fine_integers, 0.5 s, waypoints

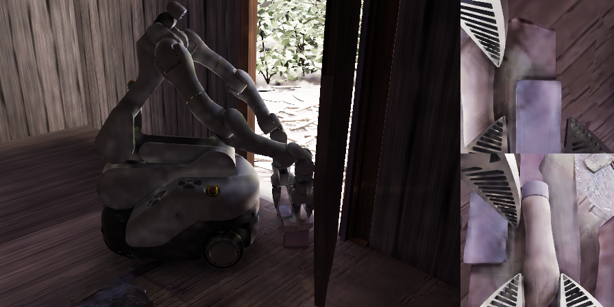R 527 -78 34, 11 42 -90, 99 -4 10, 36. L 463 4 27, 13 -4 -99, -99 0 -13, 62. Base. Camera 198 -1720 914, 1 94 -34, 100 -1 0
52737,-7794,3421,-20431,-20026,-5586,3638,46305,396,2678,-21745,21760,-1843,6243,0,0,0

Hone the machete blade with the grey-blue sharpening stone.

52756,-7775,3434,-20445,-20001,-5594,2669,46290,391,1933,-21753,21806,-1798,5735,-25,12,-5
